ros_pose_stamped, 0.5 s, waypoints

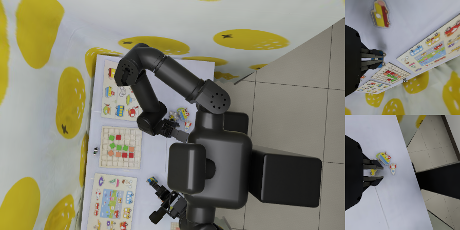R 111 -122 98, -39 -2 -92, 26 96 -14, 21. L 194 170 82, 62 -30 -72, 52 -54 67, 7. Camera 129 -119 1473, 0 -5 -100, -100 -10 0
right_pose: {position: {x: 0.1109, y: -0.1219, z: 0.0979}, orientation: {x: -0.143, y: -0.970, z: 0.041, w: 0.194}}
right_gripper: {position: 0.0211}
left_pose: {position: {x: 0.1937, y: 0.1704, z: 0.0822}, orientation: {x: 0.844, y: 0.386, z: 0.237, w: 0.287}}
left_gripper: {position: 0.0069}

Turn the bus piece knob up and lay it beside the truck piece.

right_pose: {position: {x: 0.0852, y: -0.1689, z: 0.0761}, orientation: {x: -0.036, y: -0.993, z: 0.088, w: 0.067}}
right_gripper: {position: 0.0203}
left_pose: {position: {x: 0.1835, y: 0.1744, z: 0.0672}, orientation: {x: 0.908, y: 0.332, z: 0.215, w: 0.136}}
left_gripper: {position: 0.0000}
